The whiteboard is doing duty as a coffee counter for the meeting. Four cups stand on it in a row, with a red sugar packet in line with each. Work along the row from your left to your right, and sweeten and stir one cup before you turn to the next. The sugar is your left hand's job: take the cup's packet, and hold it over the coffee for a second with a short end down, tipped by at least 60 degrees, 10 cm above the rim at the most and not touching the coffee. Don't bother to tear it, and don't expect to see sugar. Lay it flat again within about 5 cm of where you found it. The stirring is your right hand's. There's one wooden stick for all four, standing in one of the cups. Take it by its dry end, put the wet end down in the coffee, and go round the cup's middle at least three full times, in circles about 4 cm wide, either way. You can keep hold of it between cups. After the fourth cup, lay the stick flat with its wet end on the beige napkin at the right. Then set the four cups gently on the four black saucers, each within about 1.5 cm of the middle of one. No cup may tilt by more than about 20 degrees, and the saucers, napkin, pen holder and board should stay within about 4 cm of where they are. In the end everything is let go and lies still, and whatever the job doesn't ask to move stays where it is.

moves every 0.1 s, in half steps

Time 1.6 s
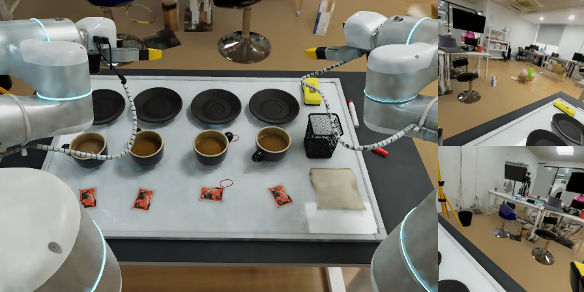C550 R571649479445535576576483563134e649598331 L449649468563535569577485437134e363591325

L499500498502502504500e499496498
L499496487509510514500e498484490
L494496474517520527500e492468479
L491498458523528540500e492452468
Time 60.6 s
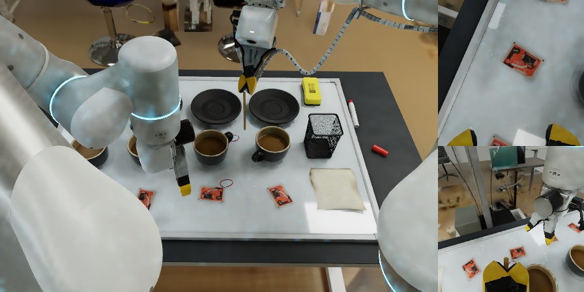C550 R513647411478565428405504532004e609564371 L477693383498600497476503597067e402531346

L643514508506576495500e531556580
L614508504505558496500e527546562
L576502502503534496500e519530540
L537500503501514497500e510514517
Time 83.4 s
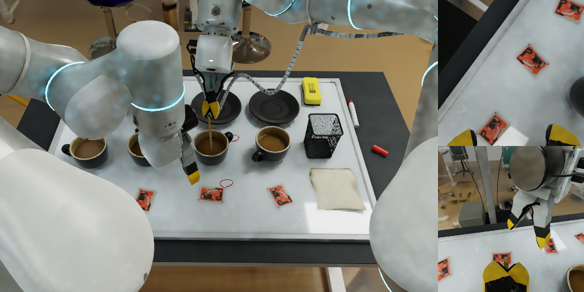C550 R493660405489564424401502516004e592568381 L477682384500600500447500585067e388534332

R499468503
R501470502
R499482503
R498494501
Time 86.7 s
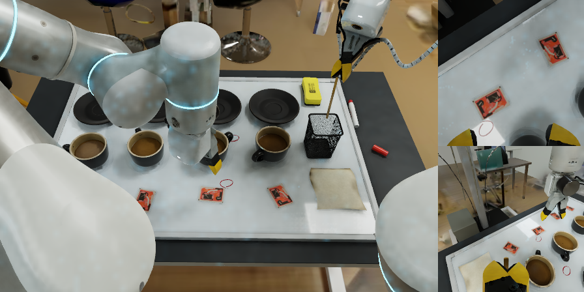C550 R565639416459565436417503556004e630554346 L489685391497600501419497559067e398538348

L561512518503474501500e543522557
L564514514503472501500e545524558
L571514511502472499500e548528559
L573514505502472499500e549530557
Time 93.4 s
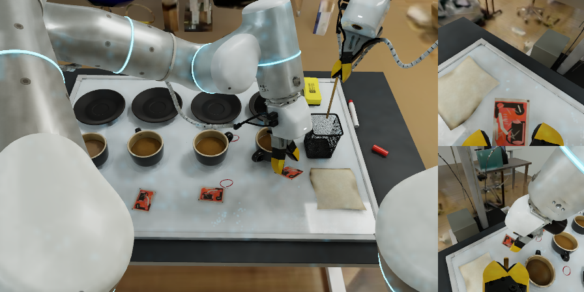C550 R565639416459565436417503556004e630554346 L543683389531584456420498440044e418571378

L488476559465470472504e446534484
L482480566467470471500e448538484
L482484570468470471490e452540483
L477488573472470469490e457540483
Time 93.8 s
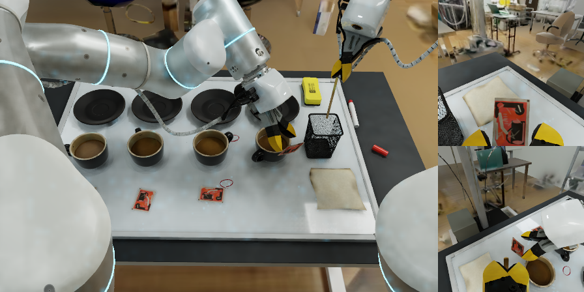C550 R565639416459565436417503556004e630554346 L544675401559560447433500426044e409578375

L474494572476472472504e461540483
L472502566478472477500e466538485
L474506561483476479490e473534486
L475508550487480482490e479528488
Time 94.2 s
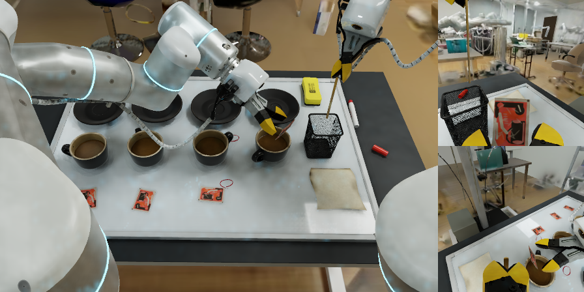C550 R565639416459565436417503556004e630554346 L541673414578539452447501415044e403585372

L478510537490486487504e485522492
L483510521495492494500e491514495
L491508509497496499490e496504497
L496506502
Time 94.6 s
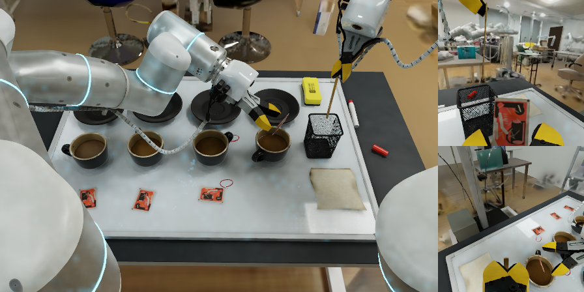C550 R565639416459565436417503556004e630554346 L539673418582534454452500413044e401588371

L496504502501500502504
L496504502
L498504501500500500490
hold
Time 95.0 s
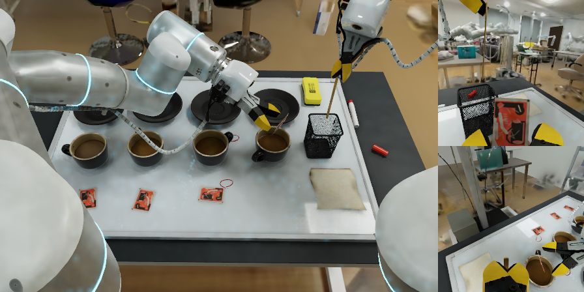C550 R565639416459565436417503556004e630554346 L539674418582534455452500412044e401588371

L498502501500500500504
hold
L500500500500500500490
hold
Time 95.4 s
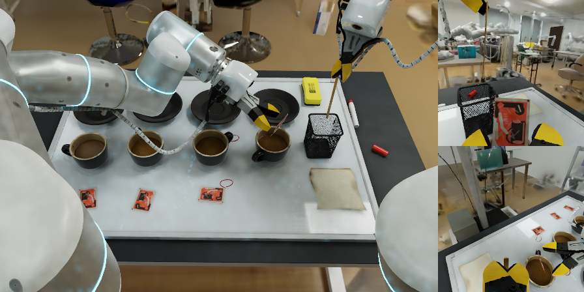C550 R565639416459565436417503556004e630554346 L539674418582534455452500412044e401588371

L500500500500500500504
hold
L500500500500500500490
hold
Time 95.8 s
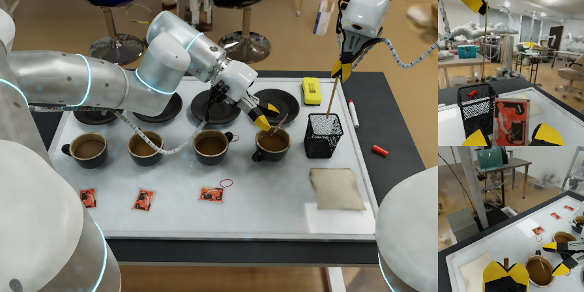C550 R565639416459565436417503556004e630554346 L539674418582534455452500412044e401588371

L500500500500500500504
hold
L500500500500500500490
L502500495501502502490e500498500
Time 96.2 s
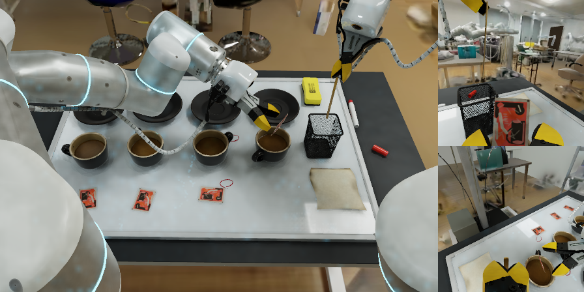C550 R565639416459565436417503556004e630554346 L538674418582534454452500413044e401588372

L504502485503506507504e505492502
L509502472508510512500e511482506
L517502457510516517490e518474509
L521504441515522522490e526468512
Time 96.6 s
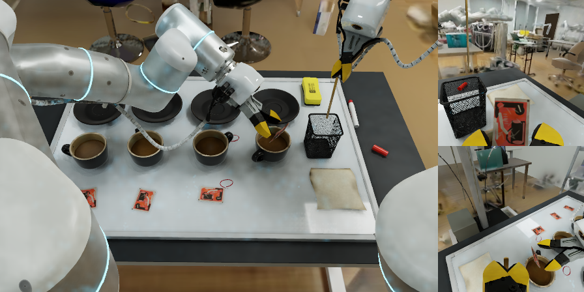C550 R565639416459565436417503556004e630554346 L539677412574546451445499417044e404584372

L523506436519526526504e531464514
L520510431523528529500e536462516
L519514432525530530490e541460516
L514520431529530533490e546460518
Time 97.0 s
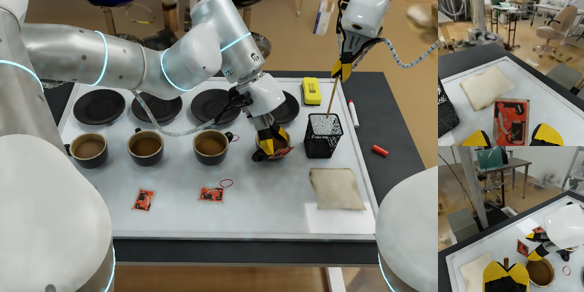C550 R565639416459565436417503556004e630554346 L539682399549570449431496428044e411576375

L513526434532530531504e551462518
L513526439533530529500e554464516
L509528445535530528490e557468517
L510528455538530524490e557474517
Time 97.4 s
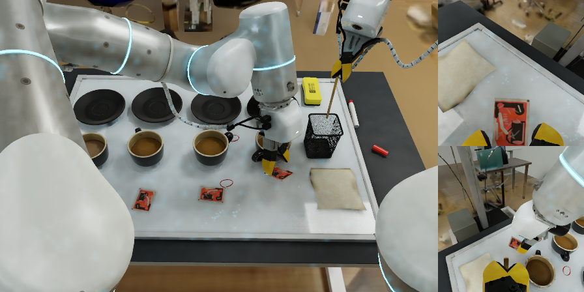C550 R565639416459565436417503556004e630554346 L537690390521591463419495442044e421569378

L513526461536528521504e556480516
L513524467534526517500e553484515
L516522473532526511490e550488512
L518518476530524508490e545490510
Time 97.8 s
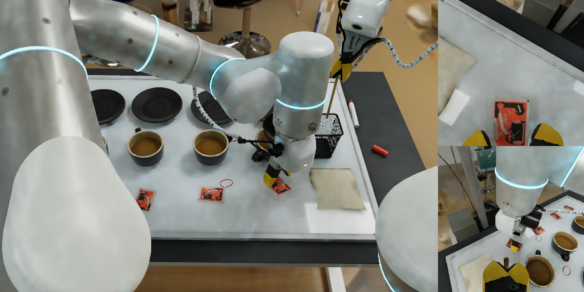C550 R565639416459565436417503556004e630554346 L537697386504599486411497455044e431566381

L515516480525520506504e539494508
L518510483519516502500e532498507
L516506488514510502500e525498506
L511502490509508500500e515500504
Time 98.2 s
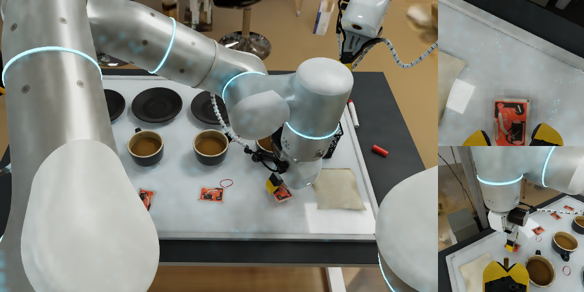C550 R565639416459565436417503556004e630554346 L538699384500600499407500463044e436565382

L509500491e505500502
L504500494
hold
hold
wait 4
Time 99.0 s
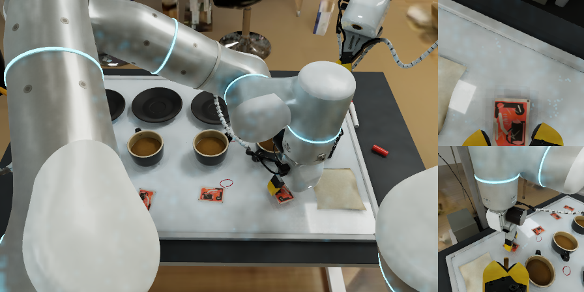C550 R565639416459565436417503556004e630554346 L539699384500600500406500465044e437565382

hold
L500512500
L500524500
L496522500
L494516501
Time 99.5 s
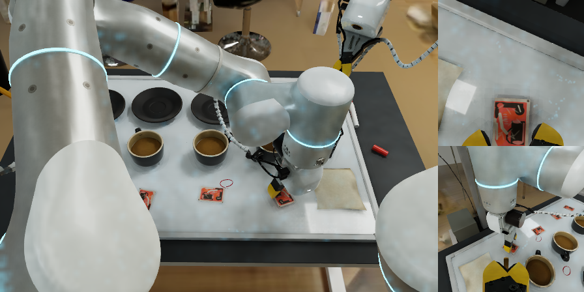C550 R565639416459565436417503556004e630554346 L540702383501600500406501465044e438566383

L497510504500498500490
L495510504
L495508504499500503504
L496506502499500503524
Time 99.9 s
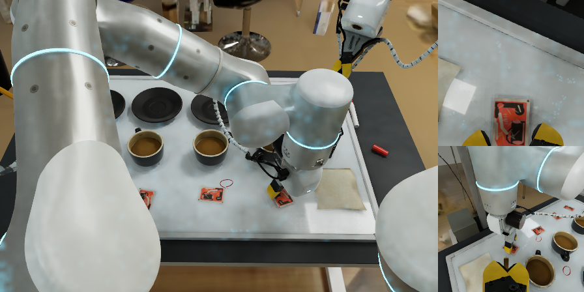C550 R565639416459565436417503556004e630554346 L539704383500600500406500465048e439567383

L498504501500498500524
L498500501500498500515
L496502502
L496502502
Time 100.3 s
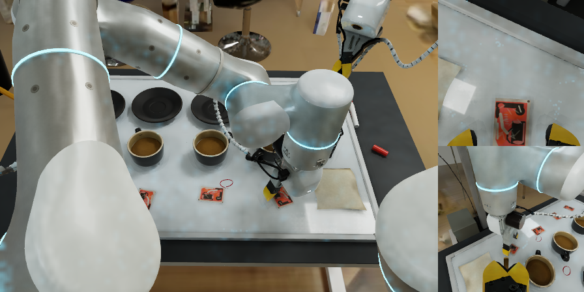C550 R565639416459565436417503556004e630554346 L540704383500600500407500464067e439567383

hold
hold
L498488501500500500540
L498476501500500500540
L503466501499500498539
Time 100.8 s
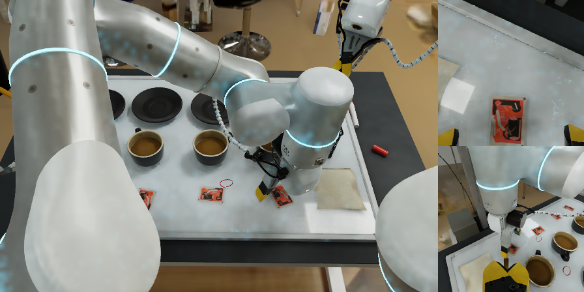C550 R565639416459565436417503556004e630554346 L538702383499600500407499464106e438566383

L507462501501500497520
L505462502502500499508
L505464502
L507464501
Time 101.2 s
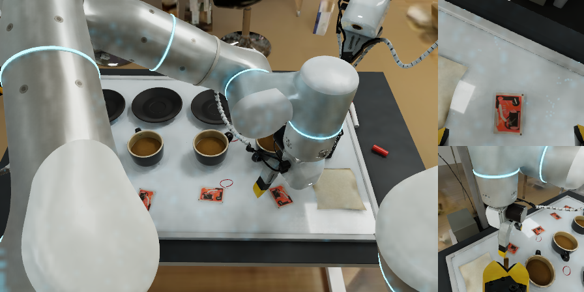C550 R565639416459565436417503556004e630554346 L538696383499600500407499464120e435564382

L505464502
L507462501
L505462502
L505462502
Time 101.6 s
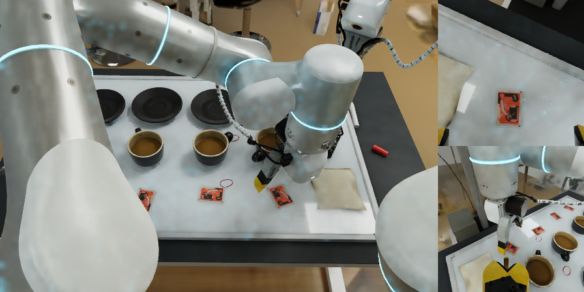C550 R565639416459565436417503556004e630554346 L539690384499600500407499464120e433562381

L504464500
L506476499
L506488499
L503494501
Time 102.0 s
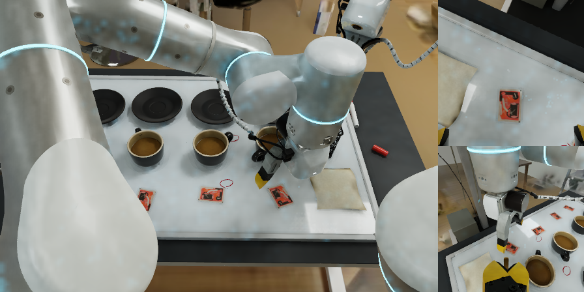C550 R565639416459565436417503556004e630554346 L539687384499600500407500464120e431561380

L503494501
L503496501
hold
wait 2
L484498514500498500500e486494493
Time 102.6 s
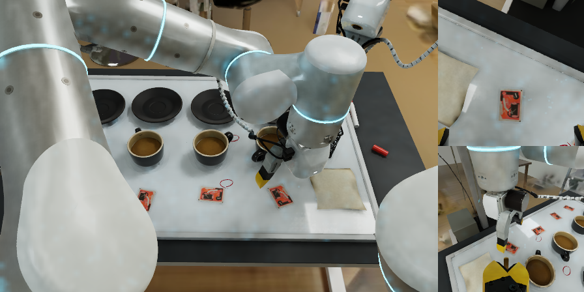C550 R565639416459565436417503556004e630554346 L539686384500600500407500464120e429560379

L437494554501490502500e454476477
L365492603504478505500e411456451
L292490640505466506500e375442422
L236490644504458505500e350440394
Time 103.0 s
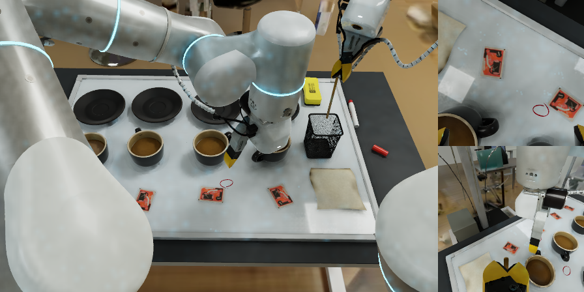C550 R565639416459565436417503556004e630554346 L514684402500600501412500453120e414554370

L312494593504468505500e402462424
L295498568502466504500e404470413
L270500551499464498500e388478389
L223510540498454501500e380480367
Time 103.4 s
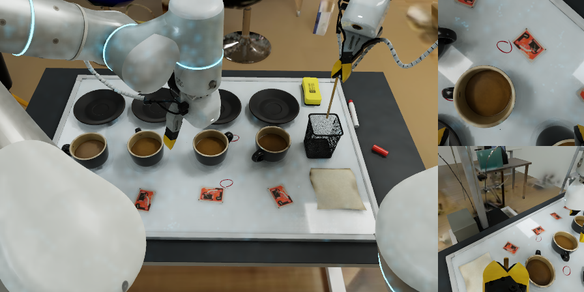C550 R565639416459565436417503556004e630554346 L474683415500600501424501435120e394548352

L263514512497460499500e404488381
L348512496497474499500e442494419
L427506495498486501500e476498463
L478502499
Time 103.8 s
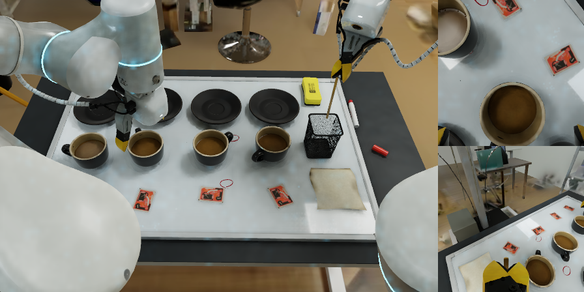C550 R565639416459565436417503556004e630554346 L449685416500600500434500425120e382547338

L496500500
L496502500
L496502500
L496502500
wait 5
R457516503505484502497e474490525
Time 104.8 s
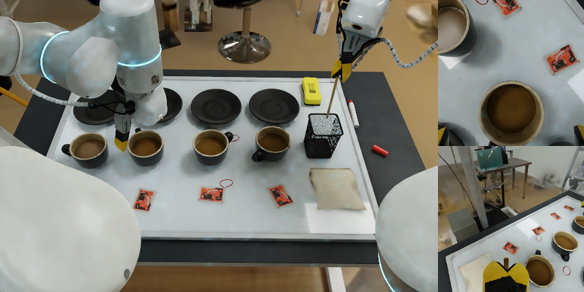C550 R565640416460566436416502555004e628554348 L448685416500600500435500424120e382547338

R364556498514450507497e418472574
R288598467514424511497e368470613
R304598440502430510497e378486602
R400558448495464503497e434502553
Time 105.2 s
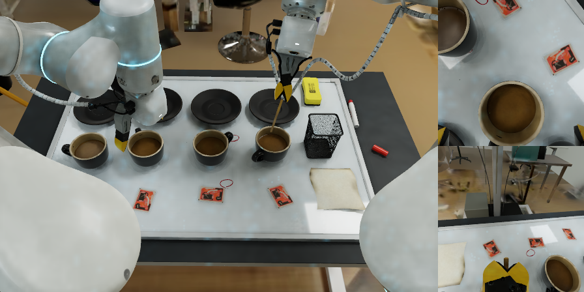C550 R534655412482569430402492517004e611549362 L448685416500600500435500424120e382547338

R475518485497492499497
R500500504
R502500504
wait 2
R501512502
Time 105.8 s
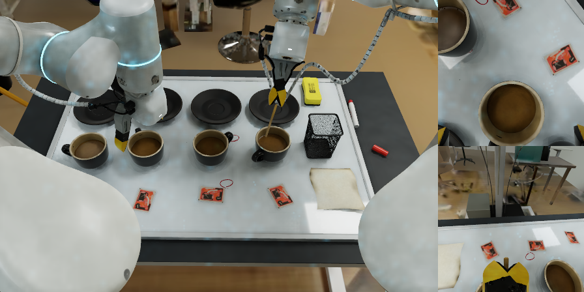C550 R532656411484569429401492515004e609550364 L448685416500600500435500424120e382547338

R501524502
R502532499
R501534497
R501534497
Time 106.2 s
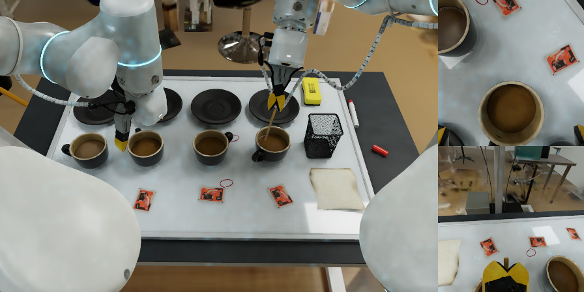C550 R532661411483569430402492516004e608551365 L448685416500600500435500424120e382547338

R501532497
R501532497
R501532497
R507524486491500495497
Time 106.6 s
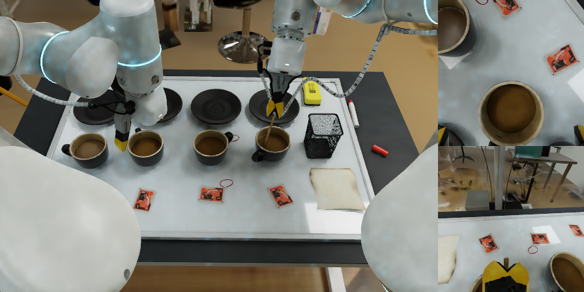C550 R533667411484568429401493516004e607553366 L448685416500600500435500424120e382547338

R513514476485500492497
R520510486491500485497
R527506496496500482497
R521502508506498484497
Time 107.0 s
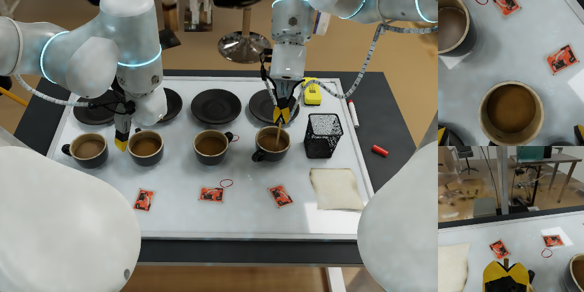C550 R538669409491566425401505516004e604552368 L448685416500600500435500424120e382547338

R515504522514498487497
R499500522516498497497
R491500522518498505497
R480498514513498514497
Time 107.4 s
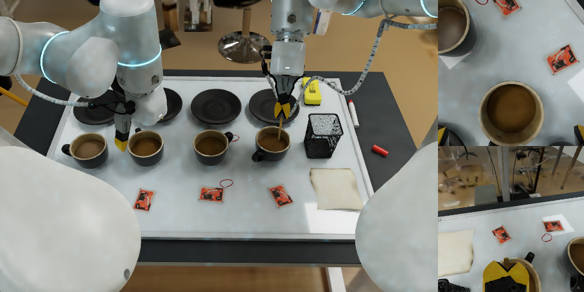C550 R538669414492575434401504516004e605550366 L448685416500600500435500424120e382547338

R473496504507498519497
R473498489497500517497
R478498477487500515497
R491500471482498509497
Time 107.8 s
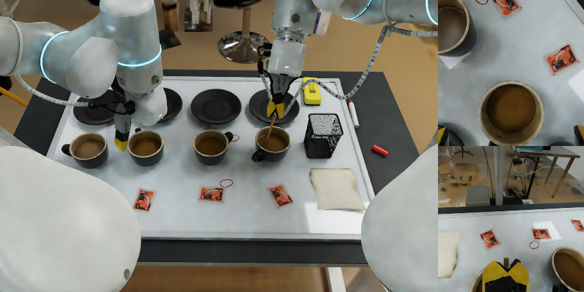C550 R533668412484571431401493516004e608553366 L448685416500600500435500424120e382547338

R501502473482498500497
R511502481485500492497
R520502486489500485497
R525504501499500483497
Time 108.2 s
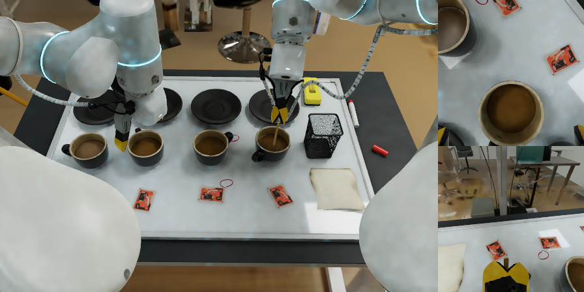C550 R536668408489565425401502516004e605553368 L448685416500600500435500424120e382547338

R524504513507500481497
R510502522515498489497
R499500527519498498497
R486498518517498508497
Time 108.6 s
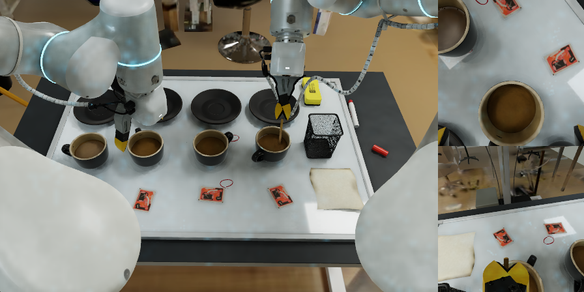C550 R539669413493573432402506516004e604551367 L448685416500600500435500424120e382547338

R479498512513498514497
R473498499504498518497
R473498489496498520497
R483500477486500513497
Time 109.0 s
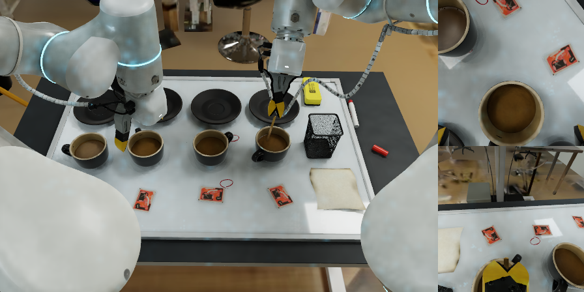C550 R534668413485573433401494515004e608553365 L448685416500600500435500424120e382547338

R491500471481500507497
R504500476483500497497
R514500478484500490497
R521502492492498484497
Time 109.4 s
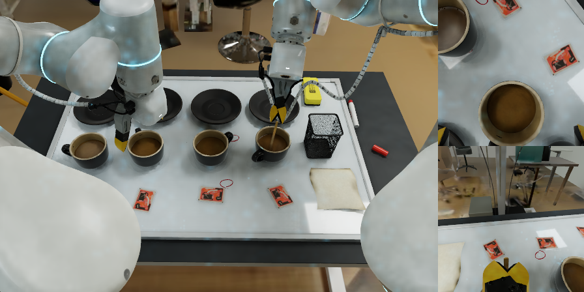C550 R535668408487565425401499516004e606554368 L448685416500600500435500424120e382547338

R526506503500498480497
R516502515509498487497
R508502523515500491497
R498500523518500500497
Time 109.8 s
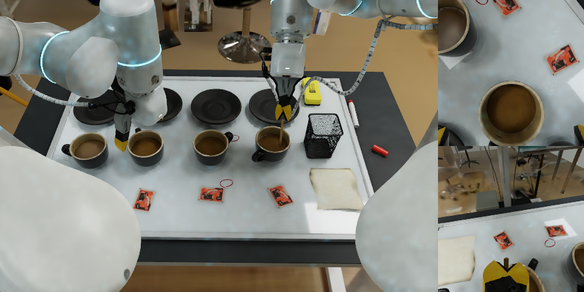C550 R539669412494572430402507516004e604551367 L448685416500600500435500424120e382547338

R487500519517498508497
R477498508509498515497
R471496498503498521497
R475498485492498517497
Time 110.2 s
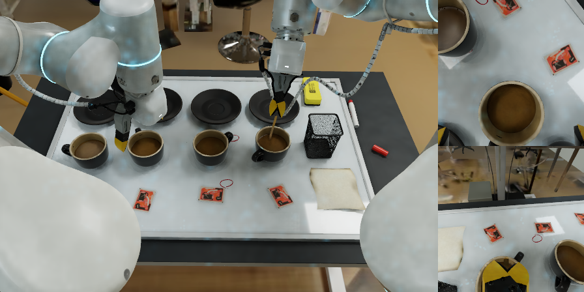C550 R534669414486574434401496516004e608552365 L448685416500600500435500424120e382547338

R484498475486498513497
R493500475482500504497
R505500473480500496497
R516498483488500488497
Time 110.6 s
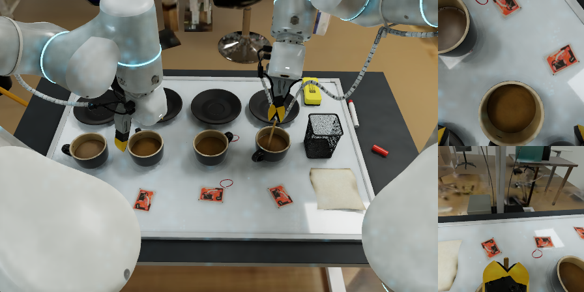C550 R534668409486566426401496516004e607554367 L448685416500600500435500424120e382547338

R523494492494500483497
R513494499498500490497
R499484503
R498476501
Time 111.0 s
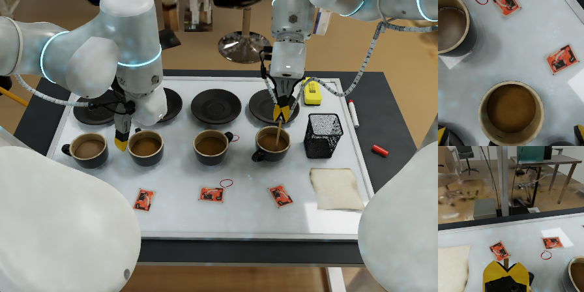C550 R537666408490565424401503516004e605553368 L448685416500600500435500424120e382547338

R497468504
R497466504
R496466502
R496468502
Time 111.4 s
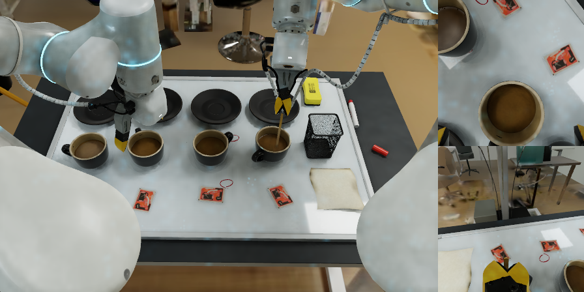C550 R537660408490565425401503516004e605551366 L448685416500600500435500424120e382547338

R496468502
R496468500
R496468500
R496468502
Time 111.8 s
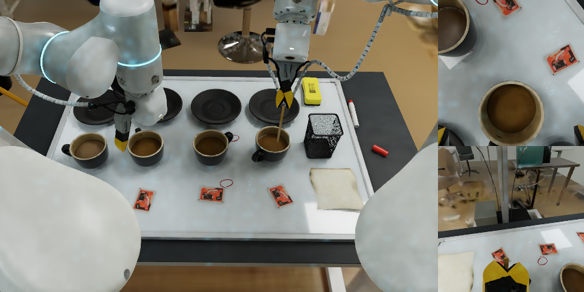C550 R537654408490565425401503516004e606549365 L448685416500600500435500424120e382547338

R496468500
R496468502
R496480502
R496492502
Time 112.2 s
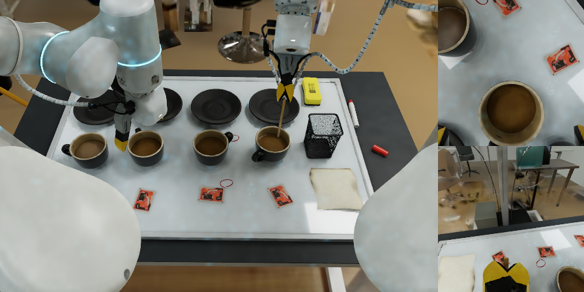C550 R537650408490565425401503516004e606547364 L448685416500600500435500424120e382547338

R498496501
R497498499
R499500498499500498497e498500501
R504508494499500494497e498500501
R508518489501500488497e499502503
